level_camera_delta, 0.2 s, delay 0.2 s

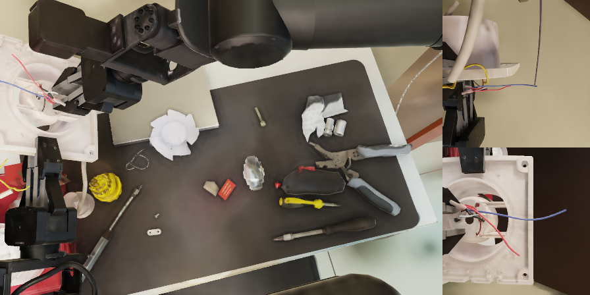R -211 537 208, -78 62 -10, -13 -1 99, 18. L -234 533 133, -5 -8 100, 79 -62 -1, 11. Camera 789, 0 97 25, 100 0 0

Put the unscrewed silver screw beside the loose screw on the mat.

R499500500500500500482 L499500500500500500489
